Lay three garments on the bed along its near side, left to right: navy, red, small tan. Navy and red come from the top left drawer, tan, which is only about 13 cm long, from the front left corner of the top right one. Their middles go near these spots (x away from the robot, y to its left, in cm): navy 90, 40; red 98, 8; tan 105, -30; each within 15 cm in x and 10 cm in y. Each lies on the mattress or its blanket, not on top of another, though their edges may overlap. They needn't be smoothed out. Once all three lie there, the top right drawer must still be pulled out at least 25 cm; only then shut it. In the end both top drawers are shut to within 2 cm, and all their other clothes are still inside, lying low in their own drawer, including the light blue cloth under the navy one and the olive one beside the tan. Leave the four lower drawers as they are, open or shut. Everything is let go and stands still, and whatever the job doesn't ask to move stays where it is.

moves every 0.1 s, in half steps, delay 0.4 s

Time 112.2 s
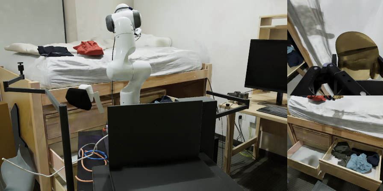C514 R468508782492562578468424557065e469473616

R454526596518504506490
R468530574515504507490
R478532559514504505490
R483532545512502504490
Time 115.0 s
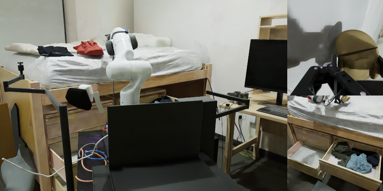C514 R451521813490546588474413543065e463507643

R507512498
R507514498
R507514498
R507514498
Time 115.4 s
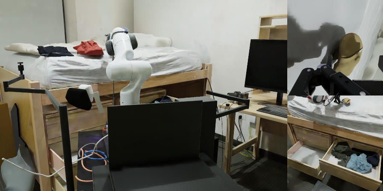C514 R450520813490546588474413542081e463507643

R507514498
R507514498
R507514498
R507514498
R509504482
R511496466
R516480437
R517464412494498498500
R520446392490494490500
R521426377487488485500
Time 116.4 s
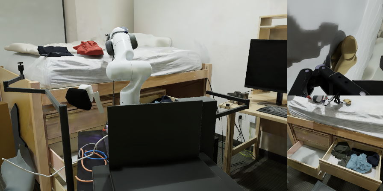C514 R451520813490546588474413542083e463505642

R528408365481482475500
R534402357473476467500
R537404360470474464500
R535406366472474464500
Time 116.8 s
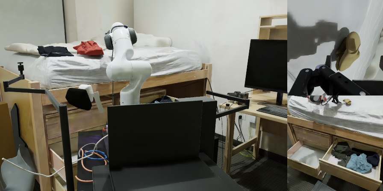C514 R453518806492548587472415545082e462495636

R529418383476476469500
R521430400481476473500
R513446424486480479500
R507454442491482483500
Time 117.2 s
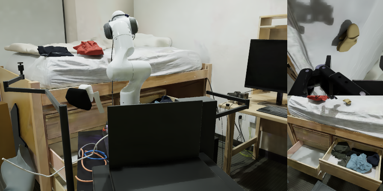C514 R458506791493560580456427552082e464480624

R501464463496486489500
R498470476500490493500
R497474485502492494500
R497474488504492495500
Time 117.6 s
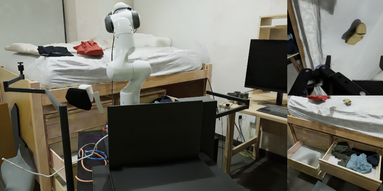C514 R462498778496570571443439556082e468473615

R494472488504492498500
R496470489504492498500
R496472489504494498500
R497480490
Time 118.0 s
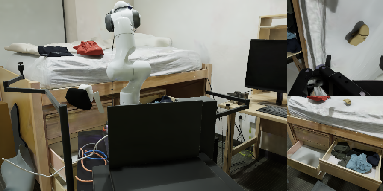C514 R462498776496572570441442556082e468471613

R498490493
hold
R499504502
R499504504
